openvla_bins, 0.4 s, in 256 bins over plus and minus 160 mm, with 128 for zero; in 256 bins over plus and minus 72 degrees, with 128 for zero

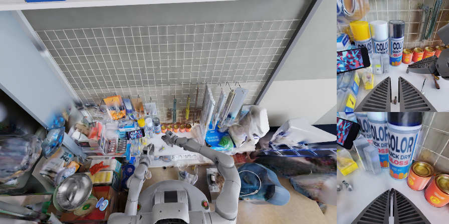R -49 235 1432, -52 1 86, 69 -59 42, 6. L -141 280 1288, 13 -37 92, 99 8 -11, 16. Camera 1281, -3 -65 -76

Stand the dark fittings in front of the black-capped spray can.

128 128 128 128 128 128 0 128 128 128 128 128 128 39
